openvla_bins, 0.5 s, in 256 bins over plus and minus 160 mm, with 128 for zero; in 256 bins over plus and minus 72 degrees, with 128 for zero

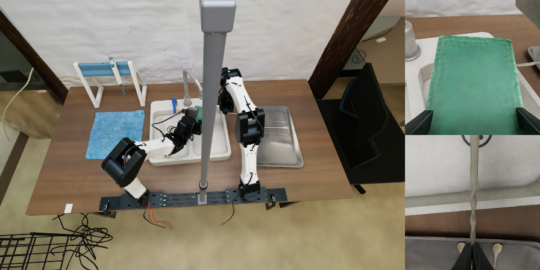R 118 -119 1021, 1 51 86, 3 -86 51, 4. L -26 -80 998, 36 -52 77, 93 19 -31, 57. Camera 999, 1 -48 -88

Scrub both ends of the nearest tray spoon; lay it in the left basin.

128 128 128 128 128 128 0 158 126 125 129 127 127 43
